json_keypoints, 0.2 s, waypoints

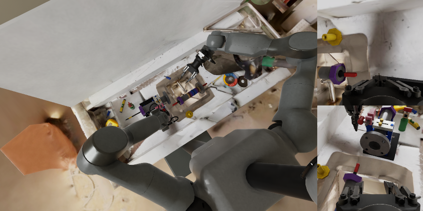R 469 -147 166, -17 62 -77, 96 27 0, 46. L 340 85 99, 8 -27 -96, 4 96 -26, 2. Camera 264 182 1069, 16 -9 -98, -52 -85 0
{"right": {"points": [489.9, -220.8, 258.4, 437.5, -155.5, 166.3, 500.9, -137.8, 166.4]}, "left": {"points": [330.9, 117.3, 214.7, 340.4, 95.9, 96.5, 339.5, 75.1, 102.2]}}

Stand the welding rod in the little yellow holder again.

{"right": {"points": [490.2, -221.0, 258.1, 437.6, -155.6, 166.3, 500.9, -137.6, 166.4]}, "left": {"points": [307.7, 118.6, 214.8, 318.0, 97.0, 96.7, 317.2, 77.7, 101.9]}}
